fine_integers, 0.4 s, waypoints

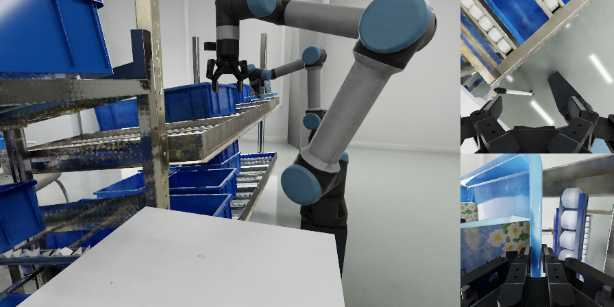R 499 -812 211, -12 -68 -73, -10 73 -67, 13. L 336 594 307, 0 0 -100, -66 -75 0, 85. Camera 59 1494 346, 28 -92 -26, -96 -29 0
49901,-81231,21069,789,-27890,10911,1350,33577,59420,30695,-29375,11103,73,8495

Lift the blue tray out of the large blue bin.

49932,-81233,21485,754,-27942,10985,0,33570,59422,30681,-29375,11103,79,8494
